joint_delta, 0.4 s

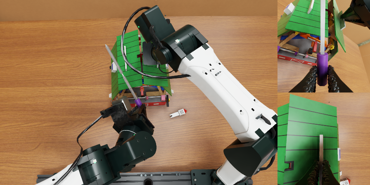R joints 35 108 110 -64 16 29, 402 -33 256, 52 1 -85, 3 -100 0, 5. L joints -66 60 40 -18 -42 -69, 222 27 234, 85 -27 -44, 6 -80 60, 16. Camera 67 33 789, 35 0 -94, -2 -100 0

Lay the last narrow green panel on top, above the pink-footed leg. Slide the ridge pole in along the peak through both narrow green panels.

R499510507497496499495 L500500500500500500484
